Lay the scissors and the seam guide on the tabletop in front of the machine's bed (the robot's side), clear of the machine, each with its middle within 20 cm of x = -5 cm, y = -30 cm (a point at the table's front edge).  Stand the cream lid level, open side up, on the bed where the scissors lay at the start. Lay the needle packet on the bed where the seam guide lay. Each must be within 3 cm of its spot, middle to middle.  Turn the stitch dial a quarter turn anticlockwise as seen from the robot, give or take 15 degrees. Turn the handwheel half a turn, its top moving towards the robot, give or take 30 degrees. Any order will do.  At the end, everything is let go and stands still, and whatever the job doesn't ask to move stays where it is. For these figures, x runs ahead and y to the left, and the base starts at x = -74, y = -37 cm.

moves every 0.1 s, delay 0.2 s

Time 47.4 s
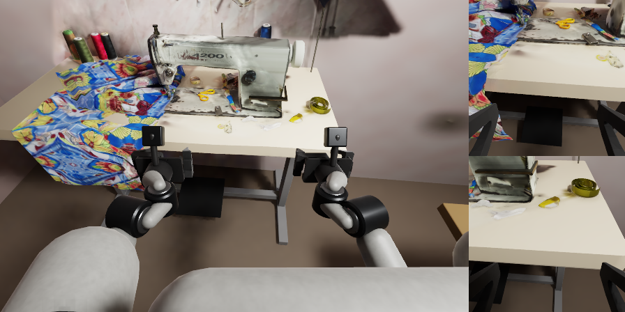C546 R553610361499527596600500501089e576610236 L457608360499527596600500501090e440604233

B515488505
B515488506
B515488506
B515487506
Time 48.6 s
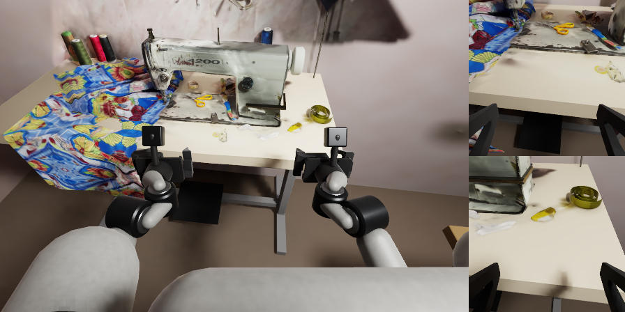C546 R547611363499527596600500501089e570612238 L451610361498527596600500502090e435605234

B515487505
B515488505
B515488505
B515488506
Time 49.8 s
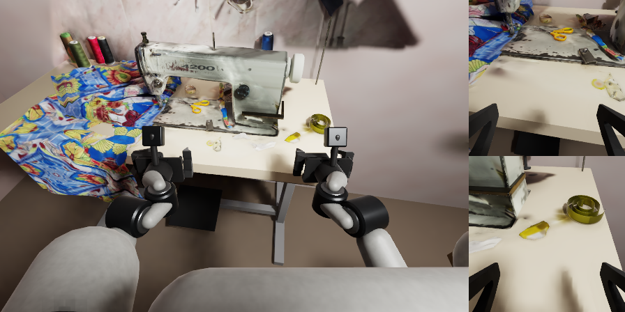C546 R555608361500527596600500500089e577609236 L459607360500527596600500500090e441602234

B515487505
B515487505
B515487505
B515487505
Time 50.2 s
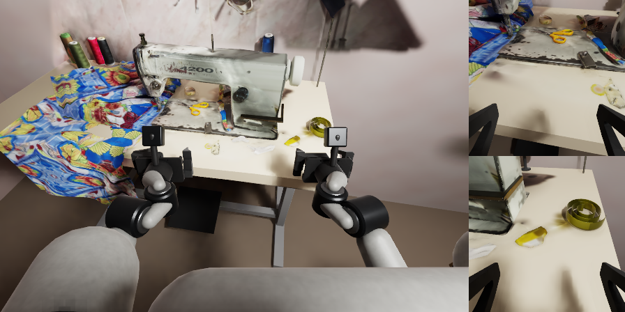C546 R555608363500527596600500500089e577609238 L460607362500527596600500501090e442603235

B515488506
B511491504
B507494502
B504497501
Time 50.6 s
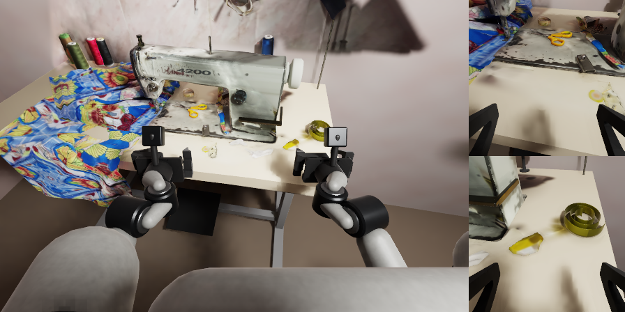C546 R553608361499527596600500501089e576609236 L458607360499527596600500501090e440602233

hold
hold
hold
hold
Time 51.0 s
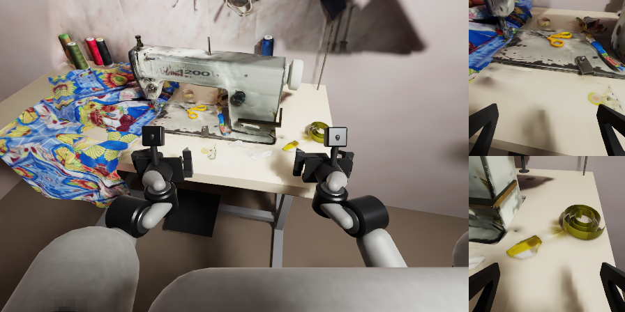C546 R553608361500527596600500500089e576609236 L457607360499527596600500501090e440603234

L507501513498498499460
L514503526495497499460
L510497523497497499471
L509492524498497499491e528510527
L513499528495496500500e533509533
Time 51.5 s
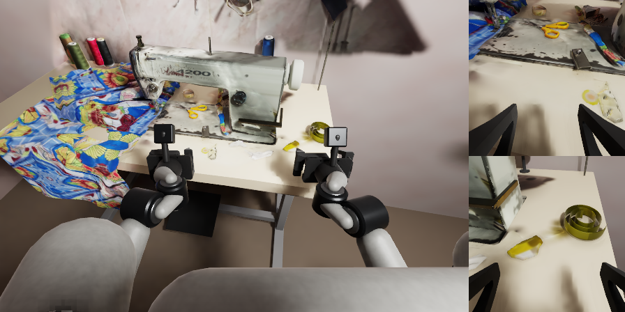C546 R553608361500527596600500500089e576609236 L462610365499533594600498502050e446605240

L520503532494497498500
L511494523498497499500
L509495522498497500500e528501525
L512502525495497500500e532499528
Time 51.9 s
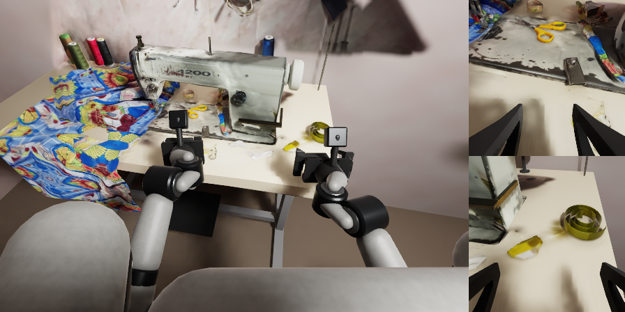C546 R553608361500527596600500500089e576609236 L467611375495539592600499506045e457609252

L518503526495498498500
L513494523498497498500
L506495513
L504498510498499500500e522497510
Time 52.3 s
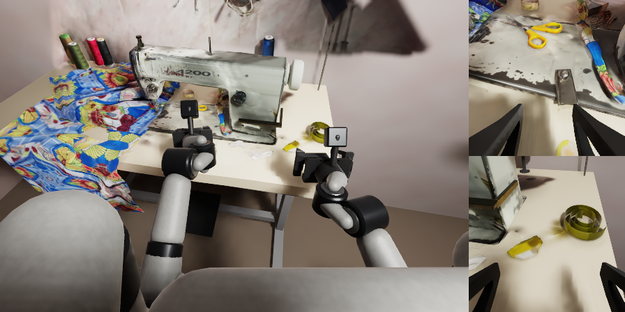C546 R553608361500527596600500500089e576609236 L472613384492544589600499510045e466608262

L504500510497499501500e526497510
L508500510498499498500
L505500508498498499500
L503498508
